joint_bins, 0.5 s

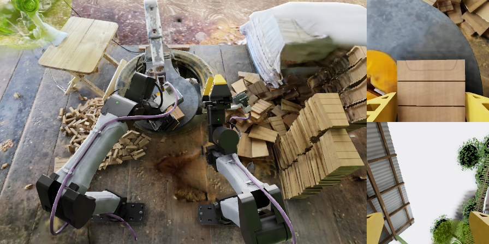R joints 17 68 28 77 9 85, 328 -126 407, 80 8 59, 59 9 -80, 84. L joints -24 77 77 -54 19 25, 289 13 266, 38 -53 -76, -82 -57 -1, 60. Camera -121 -29 928, 50 -1 -87, 2 -100 2

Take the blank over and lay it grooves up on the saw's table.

128 128 128 128 128 128 232 128 127 127 130 128 128 203
